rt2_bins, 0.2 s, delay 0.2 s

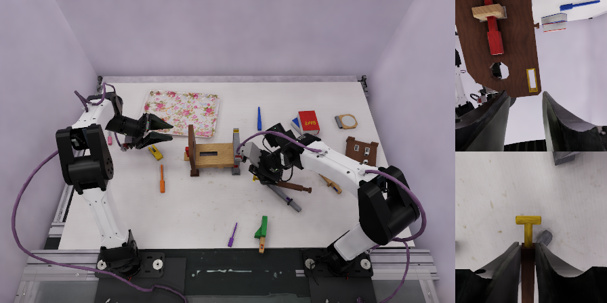R 250 -95 79, 12 47 -88, 97 -25 0, 14. L 383 213 144, 8 -80 -59, 99 1 12, 37. Camera -189 24 952, 53 -1 -85, 0 -100 0

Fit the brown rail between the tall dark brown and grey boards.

0 136 134 142 128 114 139 255 134 130 134 131 118 125 145
